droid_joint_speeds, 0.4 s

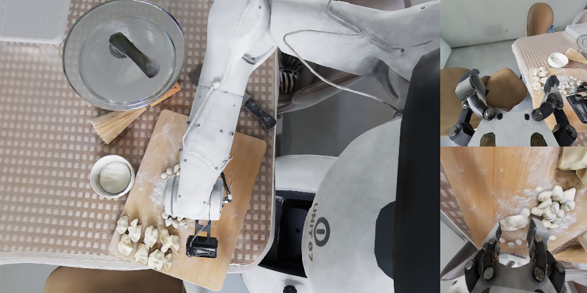R joints -11 -71 -17 -96 -26 -9 72, 303 -30 21, -1 0 -100, 100 9 -1, 55. L joints 127 -79 -94 -136 78 -3 -15, 357 247 209, 96 -14 -24, -15 -99 0, 120. Camera 252 6 910, 3 -20 -98, -99 -15 0

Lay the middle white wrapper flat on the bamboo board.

[0.05, -0.02, -0.08, 0.02, 0.02, 0.03, -0.07, 0.58, 0.00, 0.00, 0.00, 0.00, 0.00, 0.00, 0.00, 0.00]
